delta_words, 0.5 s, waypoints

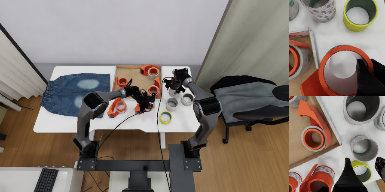R 191 865 516, -4 99 14, 87 11 -48, 46. L 38 942 426, 44 89 -5, -19 4 -98, 11. Camera 1061, 1 88 48, 100 -1 0

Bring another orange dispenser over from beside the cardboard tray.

R tipaway 0 close 1 L right 6 down 35 near 21 tipnear 2 cw 5 tipleft 1 close 11
